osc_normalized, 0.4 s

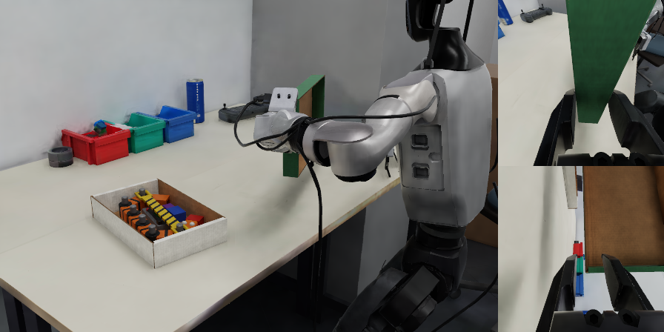R 262 -138 83, 51 86 -1, 2 0 100, 28. L 240 127 159, 32 -87 -36, -93 -36 3, 32. Camera -319 966 478, 58 -73 -35, -78 -62 0

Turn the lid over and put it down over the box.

[0.003, 0.006, 0.004, 0.000, 0.000, 0.000, 0.27, 0.058, 0.296, 0.048, 0.302, -0.253, 0.203, 1.00]
